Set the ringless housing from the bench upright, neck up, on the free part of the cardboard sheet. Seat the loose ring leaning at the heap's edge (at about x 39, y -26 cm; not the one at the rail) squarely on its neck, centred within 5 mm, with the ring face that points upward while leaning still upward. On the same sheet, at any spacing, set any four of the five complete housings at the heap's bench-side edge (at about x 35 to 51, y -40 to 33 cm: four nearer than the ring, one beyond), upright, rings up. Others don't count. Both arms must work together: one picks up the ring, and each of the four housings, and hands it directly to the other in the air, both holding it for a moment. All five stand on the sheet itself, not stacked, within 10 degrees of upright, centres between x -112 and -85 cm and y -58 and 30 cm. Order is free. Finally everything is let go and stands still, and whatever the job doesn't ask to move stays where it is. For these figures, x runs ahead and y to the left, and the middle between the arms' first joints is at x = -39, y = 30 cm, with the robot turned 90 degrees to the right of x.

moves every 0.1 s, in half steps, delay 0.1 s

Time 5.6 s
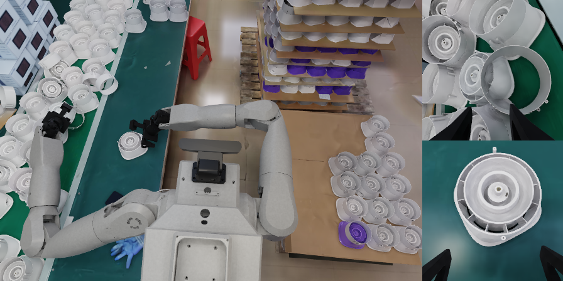C561 R409778406443582499499501600089e549719400 L308765433475559577575562477036e342753286

L498506498
R500498504 L498506496
L498506496
L496504498
L496504498
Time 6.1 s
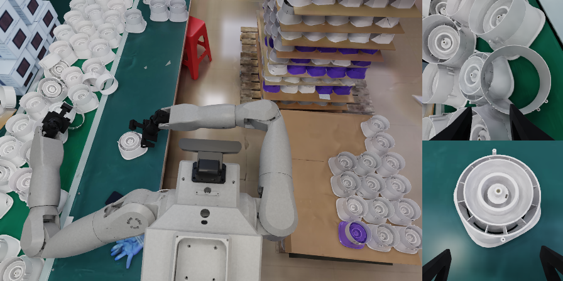C561 R409777407442582499499500600089e548719401 L308765433475559577575562477036e342753286

L498504496
L498504496
L498506498
L498506498
L498504498
L498504498
L498504498
R484508501 L498504498
R466514502 L498502498
R452520501
R445520493
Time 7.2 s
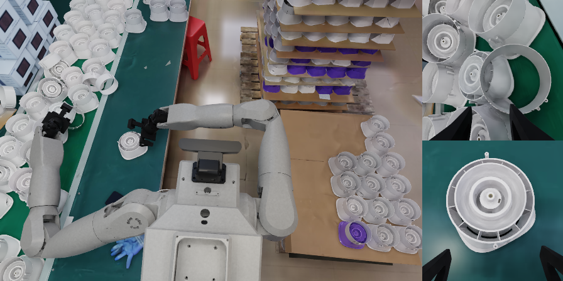C561 R405779409442582501500499600089e544720400 L308766433475559577575562477036e342753286

R455518491
R463514492
R470510496
R470508500
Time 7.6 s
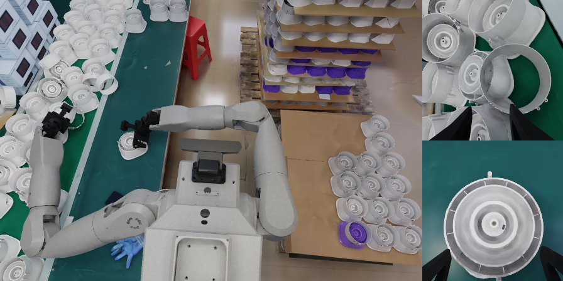C561 R397781409442582501499499600089e536721400 L308766433475559577575562477036e342753286

R470510494
R469510492e470522494
R475510491498498500460e476522493
R482510495498498498460
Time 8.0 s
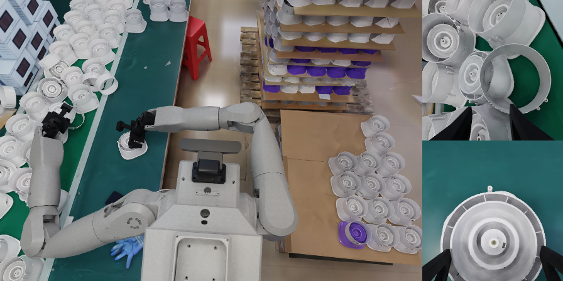C561 R392782408441581499498500600076e532723399 L308766433475559577575562477036e342753286

R492510500500500498460
R498506506502502498460
R504506508502502498460
R504506506500502498476
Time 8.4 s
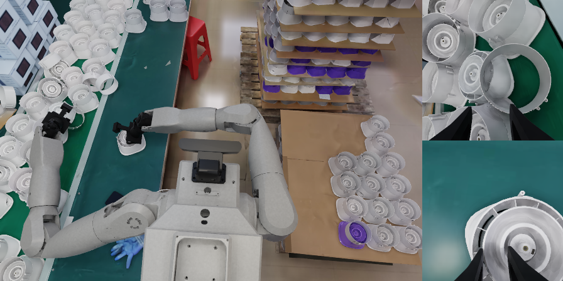C561 R390782406442581498497501600005e529723399 L308766432475559577575562477036e342753286

R510476507500502498495
R514444505
R516432505
R512426507
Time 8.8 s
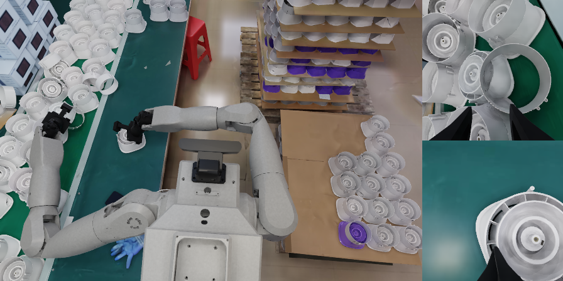C561 R391775406442582498497501600000e531721399 L308766432475559577575562477036e342753286

R512458503
R510482501
R506496500e502476502
R504502498e500478502
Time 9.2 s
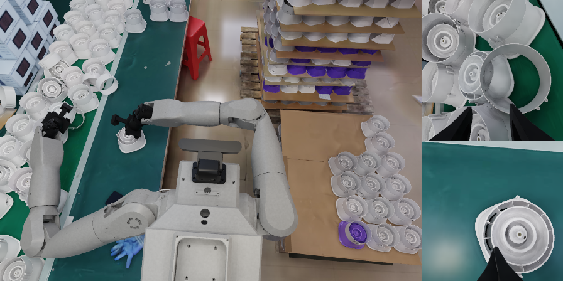C561 R393769407442582498498501600000e532716400 L308766432475559577575562477036e342753286

hold
R498490502
R498496500
R500498500
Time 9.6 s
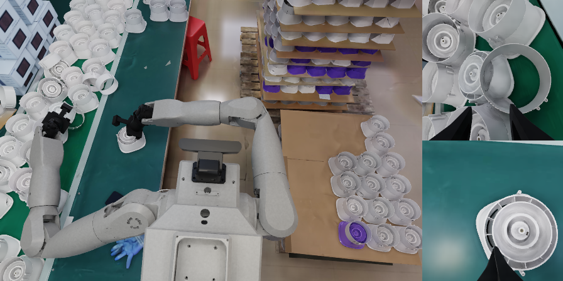C561 R393769407443582498498501600000e533714400 L308766432475559577575562477036e342753286

hold
R500498500500500500540
R498498498500500500540
R498498498500500500540
R500498500500500500540
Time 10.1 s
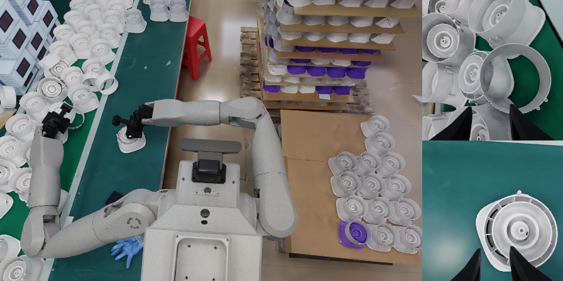C561 R393769407443582498498501600042e533714400 L308766432475559577575562477036e342753286

R500498500500500500540
R500498500500500500534
R500498500500500500517
R500498500500500500506
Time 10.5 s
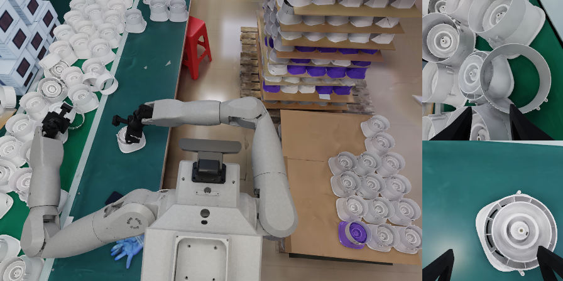C561 R393769407443582498498501600088e533714400 L308766432475559577575562477036e342753286

hold
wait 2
R514508499
R530516500
R540520504
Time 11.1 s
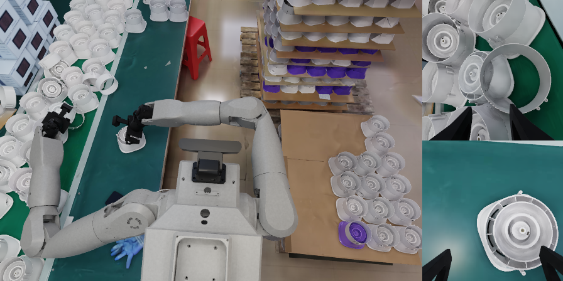C561 R395769405443582498497501600088e535714400 L308766432475559577575562477036e342753286

R543522513
R537520512
R526516502
R520514499
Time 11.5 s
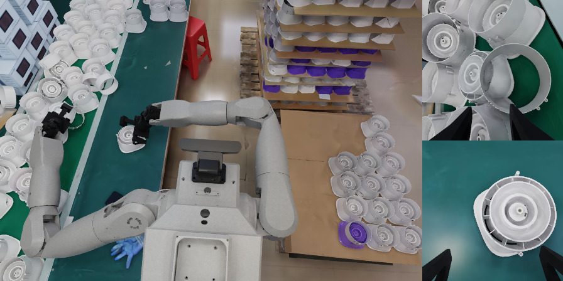C561 R402772408443582499498500600088e540715401 L308766432475559577575562477036e342753286

R516512499e516494501
R516512501e516494501
R516510503
R512504503
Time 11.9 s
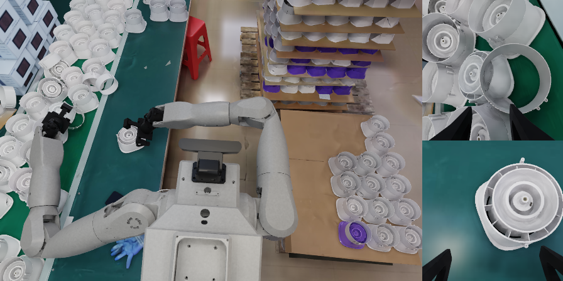C561 R405775407444582498497501600088e543715401 L308766432475559577575562477036e342753286

R512504503
R510504501
R506502502
hold
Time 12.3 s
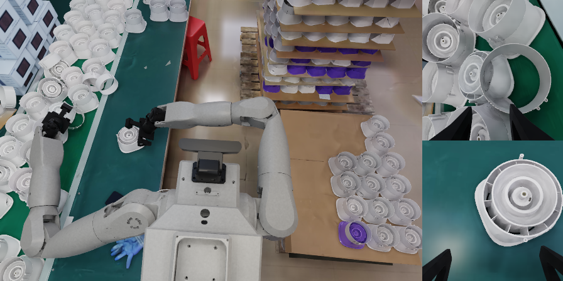C561 R406775407443582498498501600088e544715401 L308766432475559577575562477036e342753286

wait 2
R481514521
R462528540
R468526540
R463520518e462528496
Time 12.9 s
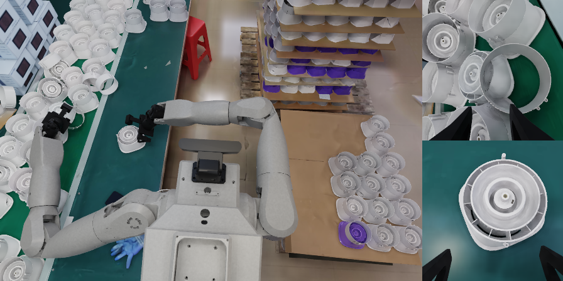C561 R403778416443582501500498600088e541716401 L308766432475559577575562477036e342753286

R461522514e460538494
R461526518
R468522506
R468512494
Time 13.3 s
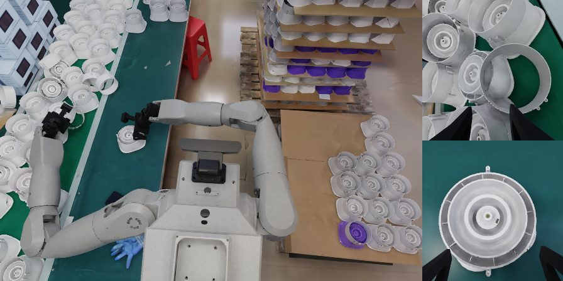C561 R397782419443582500499500600088e534721400 L308766432475559577575562477036e342753286

R465508492e467526492
R468508494e469532492
R469514490
R477516491498500498460
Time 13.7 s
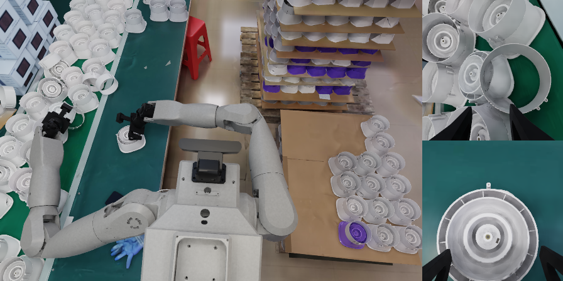C561 R390781419442581499499500600088e529724399 L308766432475559577575562477036e342753286

R479514491498500498460
R487514491500500498460
R496512498502500498460
R502512504502500498461
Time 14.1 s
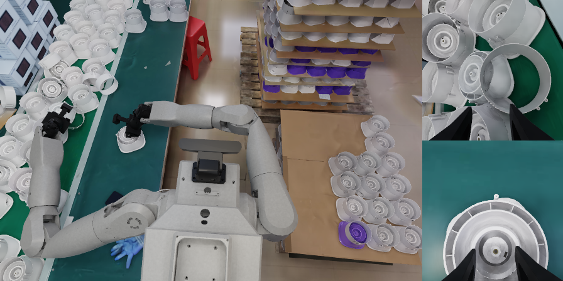C561 R387781416441581497497502600024e526725398 L308766432475559577575562477036e342753286

R504512506502502498476
R511482509
R514450507
R516438501
